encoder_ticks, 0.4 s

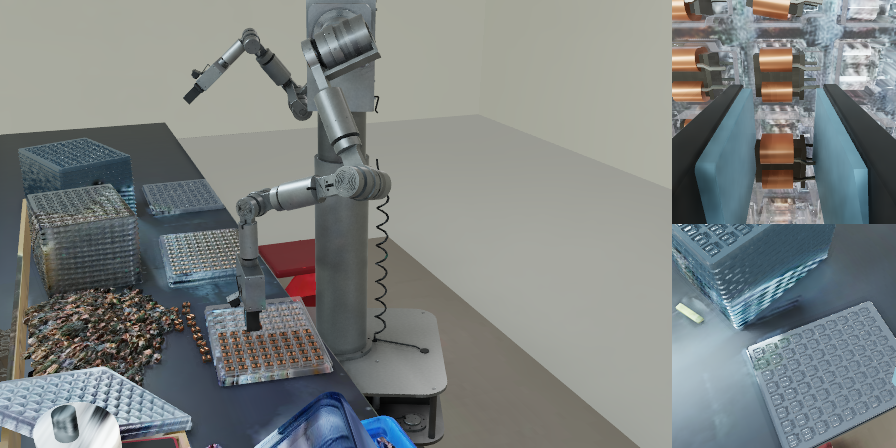R joints 129 -86 71 105 0 -98 -161, 528 -415 404, 72 -3 -69, -1 -100 3, 82. L joints -65 -59 110 -105 -18 70 -44, 204 525 49, 0 1 -100, 29 -96 -1, 19. Torso joints 128. Base. Camera -60 2133 885, 4 -94 -34, -100 -4 0
3515,1068,2851,3245,2045,937,217,82,1309,1382,3301,858,1843,2845,1552,19,128,0,0,2048

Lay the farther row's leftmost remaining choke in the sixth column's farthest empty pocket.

3515,1068,2851,3245,2045,937,217,82,1306,1378,3304,874,1845,2834,1556,18,128,0,0,2048
